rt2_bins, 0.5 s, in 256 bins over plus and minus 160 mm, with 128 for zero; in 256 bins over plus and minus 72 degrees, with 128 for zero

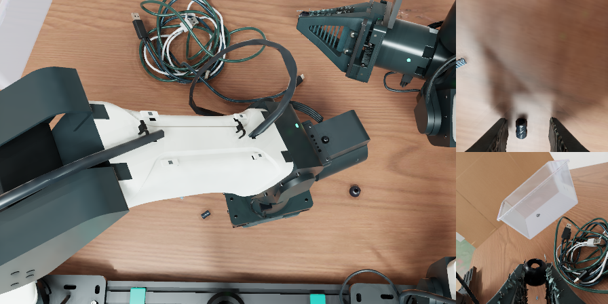R 319 -89 188, 34 94 -5, 76 -30 -58, 14. L 137 -45 16, -1 1 -100, 25 -97 -1, 30. Camera -8 -9 685, 32 2 -95, 3 -100 -1

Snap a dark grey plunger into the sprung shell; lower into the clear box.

0 128 128 128 128 128 128 235 130 123 140 128 128 126 172
